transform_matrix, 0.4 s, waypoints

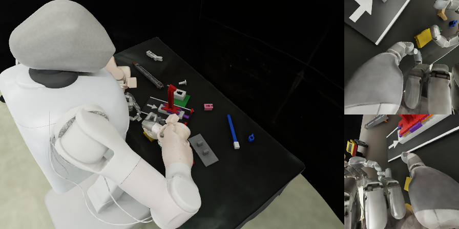R 306 -20 78, 57 77 -29, 79 -61 -5, 40, tips -49 -72 200, -45 -121 199, -22 -78 97, -3 -80 91, 16 -85 80. L 263 55 57, 43 -75 -51, -86 -51 2, 9, tips -39 87 191, -39 106 192, -25 78 97, -3 80 93, 15 86 83. Camera -18 -594 950, 36 49 -79, 80 -61 -1
right matrix: 0.219 0.792 0.569 0.306 0.202 -0.608 0.768 -0.020 0.955 -0.053 -0.293 0.078; gripper: 0.040; thumb: -0.049 -0.072 0.200; index: -0.045 -0.121 0.199; middle: -0.022 -0.078 0.097; ring: -0.003 -0.080 0.091; little: 0.016 -0.085 0.080
left matrix: 0.272 -0.862 0.427 0.263 -0.431 -0.506 -0.747 0.055 0.860 0.019 -0.509 0.057; gripper: 0.009; thumb: -0.039 0.087 0.191; index: -0.039 0.106 0.192; middle: -0.025 0.078 0.097; ring: -0.003 0.080 0.093; little: 0.015 0.086 0.083

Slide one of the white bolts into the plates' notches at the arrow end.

right matrix: 0.220 0.795 0.566 0.305 0.202 -0.605 0.770 -0.020 0.954 -0.055 -0.294 0.077; gripper: 0.043
left matrix: 0.283 -0.808 0.517 0.297 -0.394 -0.590 -0.705 0.039 0.875 -0.004 -0.485 0.100; gripper: 0.000
